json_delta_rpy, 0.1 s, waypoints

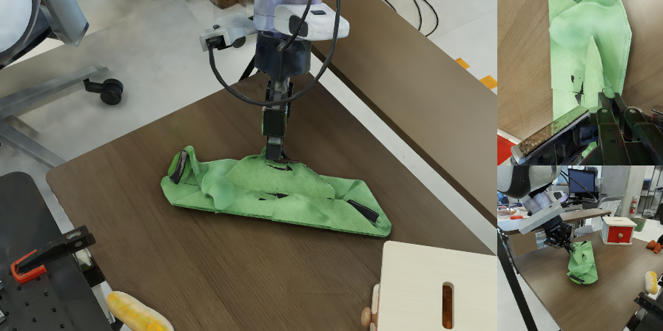R 632 151 46, -31 -41 -86, 50 70 -51, 9. Camera 299 -386 809, 30 54 -78, 88 -48 0

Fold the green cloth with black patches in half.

{"arm": {"position": {"x": 7.5, "y": 1.6, "z": -0.3}, "rotation": {"roll": 0.1, "pitch": -0.8, "yaw": -1.1}, "grip": 0.00}}
